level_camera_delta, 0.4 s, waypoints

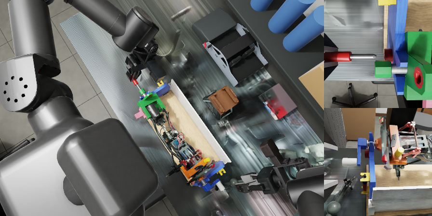R 282 837 -106, -64 74 -20, 62 66 43, 46. L -123 908 309, -33 89 -32, -74 -45 -50, 16. Camera 1026, 0 98 19, 100 0 0

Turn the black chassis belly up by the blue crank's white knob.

R470532487498501501499 L500500500500500500484
